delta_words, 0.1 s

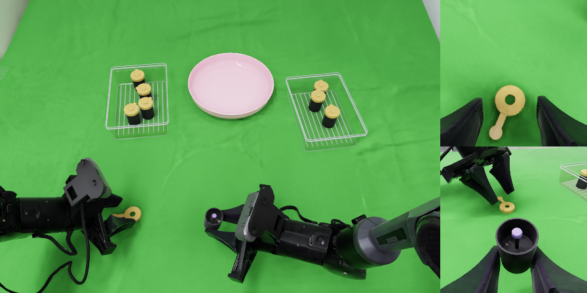R -10 607 267, -86 37 35, 35 -7 93, 27. L -183 653 312, 59 71 39, 55 0 -83, 47. Camera 688, 0 82 57, 100 0 0

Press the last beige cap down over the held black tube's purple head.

R right 1 up 9 near 2 tipaway 1 tipleft 1 close 14 L right 2 up 1 away 2 tipaway 0 open 1
